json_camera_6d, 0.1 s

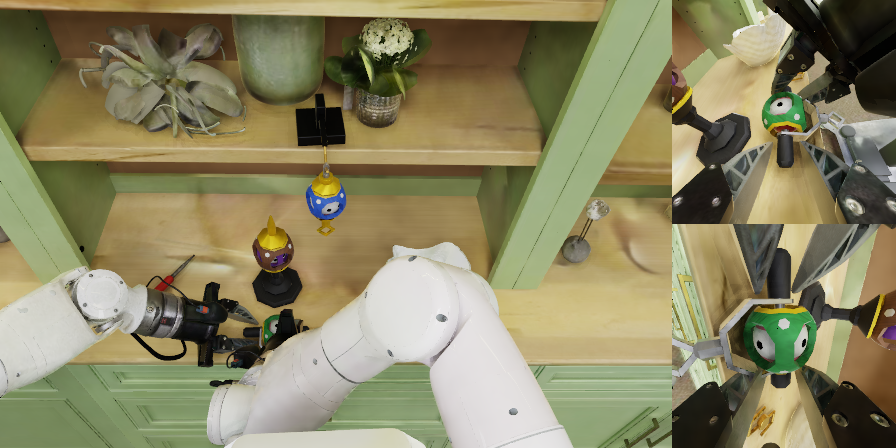R -63 203 978, 14 -18 97, 0 -98 -19, 33. L -160 202 975, 74 28 61, 1 90 -43, 32. Camera 909, 2 -65 -76
{"right": {"position": [-0.063, 0.203, 0.978], "rotation": [-0.990, -0.028, 0.141, 0.001, -0.983, -0.185], "gripper": 0.033}, "left": {"position": [-0.160, 0.202, 0.975], "rotation": [0.673, -0.321, -0.667, 0.008, 0.904, -0.427], "gripper": 0.032}}

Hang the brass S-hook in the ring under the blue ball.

{"right": {"position": [-0.065, 0.208, 0.964], "rotation": [-0.989, -0.028, 0.143, 0.001, -0.983, -0.185], "gripper": 0.033}, "left": {"position": [-0.179, 0.197, 0.962], "rotation": [0.677, -0.324, -0.661, 0.016, 0.904, -0.427], "gripper": 0.035}}
